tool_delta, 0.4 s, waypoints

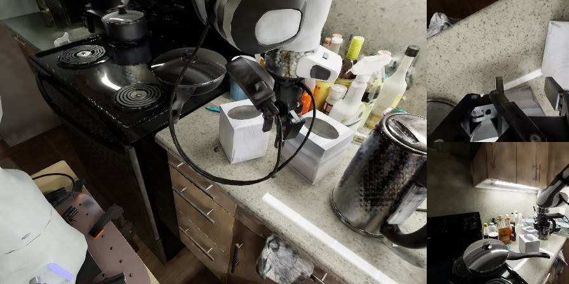R 136 388 439, 0 100 0, -35 0 94, 52. Camera 534, 0 68 73, 100 0 0

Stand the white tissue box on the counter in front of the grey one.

R508667481500500507500
